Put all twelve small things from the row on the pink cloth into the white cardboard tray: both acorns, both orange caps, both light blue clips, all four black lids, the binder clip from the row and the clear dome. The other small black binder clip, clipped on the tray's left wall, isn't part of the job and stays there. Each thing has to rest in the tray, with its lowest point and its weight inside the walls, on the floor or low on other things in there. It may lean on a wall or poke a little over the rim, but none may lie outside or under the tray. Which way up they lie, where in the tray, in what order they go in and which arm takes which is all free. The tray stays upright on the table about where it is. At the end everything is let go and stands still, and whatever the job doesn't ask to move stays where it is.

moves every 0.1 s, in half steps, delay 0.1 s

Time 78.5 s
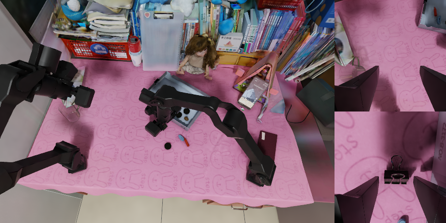C560 R500705346500600500566500575044 L427639347518586548593501463051

R498508501500500500478
R498502501500500500478
R500500500500500500490
R500500500500500500494
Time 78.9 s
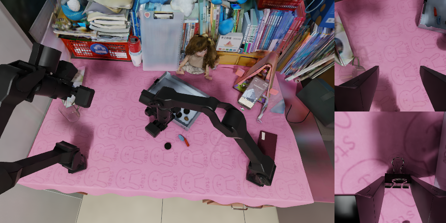C560 R500706346500600500566500575029 L427639347518586548593501463051

R500490500500500500494
R500478500500500500494
R500470500500500500504
R500468500
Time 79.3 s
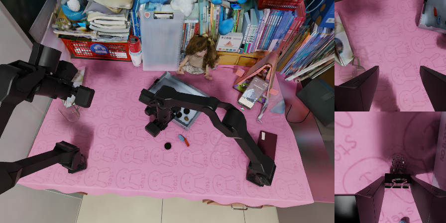C560 R500704346501600500566500575029 L427639347518586548593501463051

R500468500
R500468500
R500468500
R500470500
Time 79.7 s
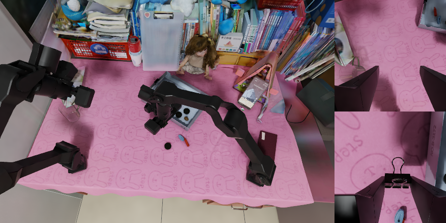C560 R500698346501600500566500575029 L427639347518586548593501463051

R500480500
R500492500
hold
hold
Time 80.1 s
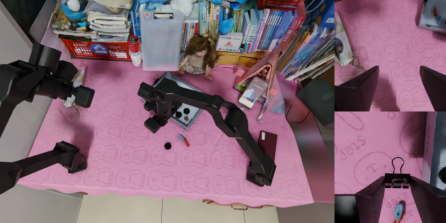C560 R500695346500600500566500575029 L427639347518586548593501463051

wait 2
R512500546506518505500
R549500644517558512500
R593498718524590519500
R595496689522580516500
R549498588510540507500
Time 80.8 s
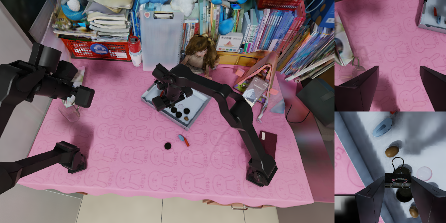C560 R512695375495599513591499542029 L427639347518586548593501463051

R506500515504508502500
R494500495
hold
hold
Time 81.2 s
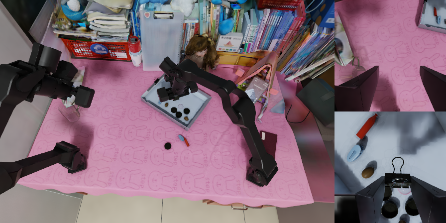C560 R515695381495598517594499533029 L427639347518586548593501463051

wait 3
R500512500
R501524502
R500532500
R500532500
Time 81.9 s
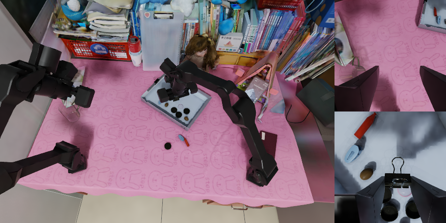C560 R515697381495598517594499533029 L427639347518586548593501463051

R500528500
R498526501
R500522500
R500514500500500500514
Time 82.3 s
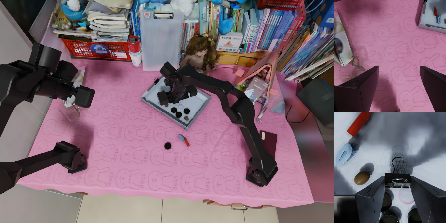C560 R515702381495598517594499533029 L427639347518586548593501463051

R500508500499500498513
R500492500500500500508
R500480500
R500470500500500500508
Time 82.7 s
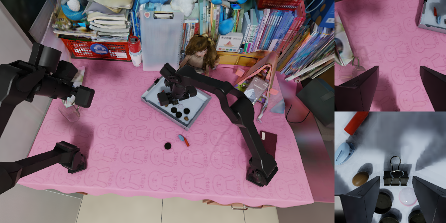C560 R515703381495598517594499533041 L427639347518586548593501463051

R500468500500500500508
R500470500500500500505
R500472500
R500480500
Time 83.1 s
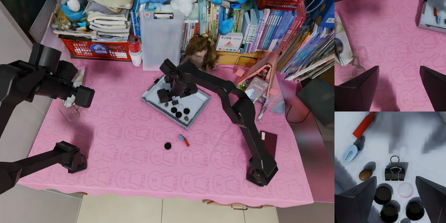C560 R515697381495598517594499533050 L427639347518586548593501463051

R500492500
hold
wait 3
R486500475497496500500
R457502407492484499500
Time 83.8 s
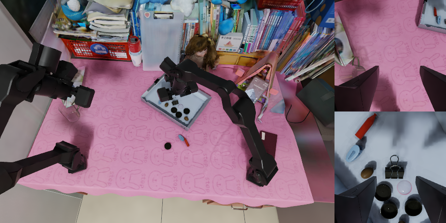C560 R515695380495598517594499533050 L427639347518586548593501463051

R433506325486470495500
R435508266481462492500
R462508258482460489500
R492510290484466489500
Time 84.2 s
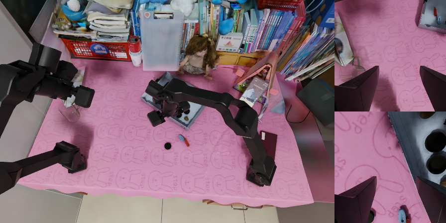C560 R504696345497600506585500552050 L427639347518586548593501463051

R509506366491478492500
R509502446496492495500
R503500490
hold
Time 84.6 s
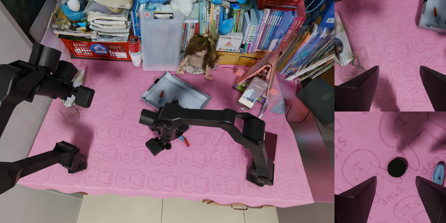C560 R505696322501600500578499563050 L427639347518586548593501463051

hold
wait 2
R500512500
R500524500
R500530500
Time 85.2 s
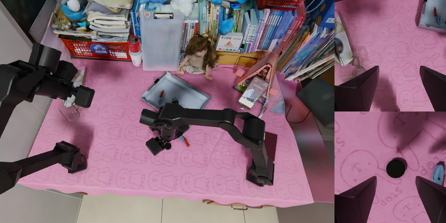C560 R505697322501600500578499563050 L427639347518586548593501463051

R500532500
R500530500
R501532502
R501532502
